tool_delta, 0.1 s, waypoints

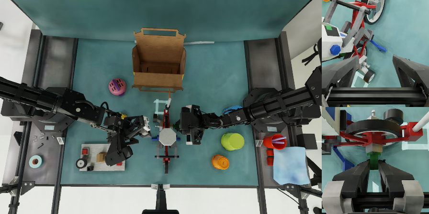R 76 732 76, -63 78 2, 2 0 100, 11. L -68 644 25, 51 82 -25, -84 42 -35, 54. Camera 784, 0 98 21, 100 0 0

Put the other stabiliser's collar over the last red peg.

R501499500500500500489 L471498517519504464499
